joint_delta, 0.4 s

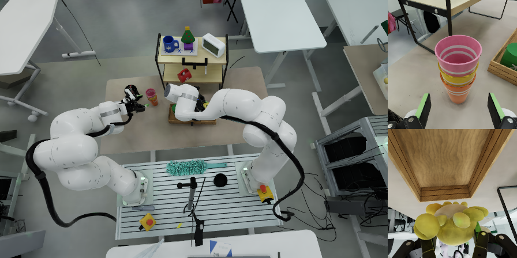R joints 39 14 12 -108 -30 89 -26, 395 -126 113, 6 -65 -75, 100 2 7, 58. L joints -39 -10 42 -151 -94 133 143, 493 283 97, 48 -76 -43, -85 -53 0, 79. Camera -149 -4 1176, 35 -2 -93, -9 -100 -2

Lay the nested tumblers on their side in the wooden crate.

R498517501490495522514460 L478546494522450487517501
